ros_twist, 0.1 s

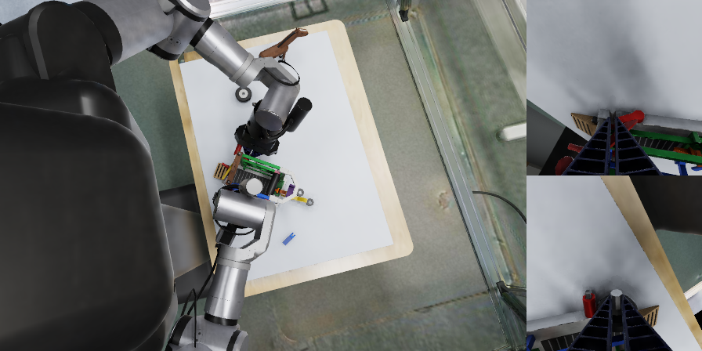R 141 52 31, -19 12 -98, -81 55 22, 13. L 225 176 39, -29 -12 -95, 82 -54 -18, 8. Camera 211 -50 995, 4 16 -99, 97 -24 0

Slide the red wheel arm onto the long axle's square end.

right_twist: {linear: {x: 0.000, y: 0.000, z: 0.000}, angular: {x: 0.00, y: 0.00, z: 0.00}}
right_gripper: {position: 0.000}
left_twist: {linear: {x: 0.002, y: 0.006, z: -0.001}, angular: {x: 0.00, y: 0.00, z: 0.00}}
left_gripper: {position: 0.000}
